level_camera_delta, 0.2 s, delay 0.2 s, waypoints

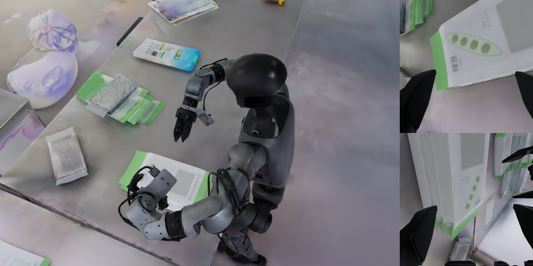R -63 779 544, -28 58 -77, -20 -82 -54, 82. L -135 787 379, 2 70 71, 71 49 -51, 81. Camera 950, 0 81 59, 100 0 0

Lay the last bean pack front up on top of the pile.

done
